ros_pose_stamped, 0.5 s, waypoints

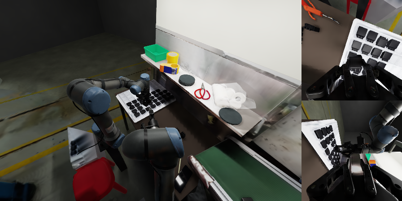R 388 193 252, 39 92 -1, 0 0 100, 40. L 450 372 141, 0 0 -100, -38 92 0, 44. Camera 74 -312 972, 37 59 -71, 85 -53 0
right_pose: {position: {x: 0.3884, y: 0.1933, z: 0.2520}, orientation: {x: 0.140, y: 0.695, z: 0.692, w: 0.138}}
right_gripper: {position: 0.0396}
left_pose: {position: {x: 0.4502, y: 0.3719, z: 0.1413}, orientation: {x: 0.195, y: -0.981, z: 0.001, w: 0.001}}
left_gripper: {position: 0.0436}

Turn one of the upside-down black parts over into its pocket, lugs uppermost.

right_pose: {position: {x: 0.3884, y: 0.1933, z: 0.2534}, orientation: {x: 0.139, y: 0.694, z: 0.693, w: 0.139}}
right_gripper: {position: 0.0405}
left_pose: {position: {x: 0.4645, y: 0.4251, z: 0.0809}, orientation: {x: 0.020, y: -1.000, z: 0.001, w: 0.004}}
left_gripper: {position: 0.0032}
